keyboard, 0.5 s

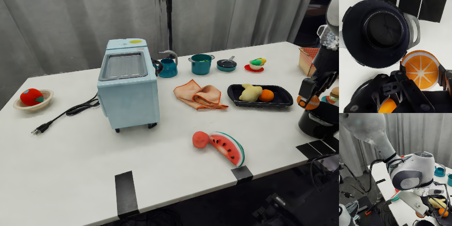R 415 317 421, 2 100 2, -89 2 -45, 44. Camera 442, -3 63 77, 100 4 0

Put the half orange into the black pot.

> d44 r2 s5 x40
